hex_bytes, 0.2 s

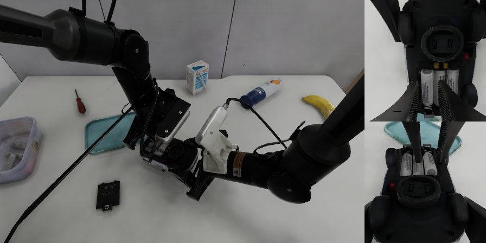R 5 398 242, -75 49 44, 47 -8 88, 80. L -46 374 283, 20 98 -3, -47 8 -88, 20. Camera 465, 0 75 66, 100 -1 0

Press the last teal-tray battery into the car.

8008008008008008009D57FF7F87FF80D7E0805F4F
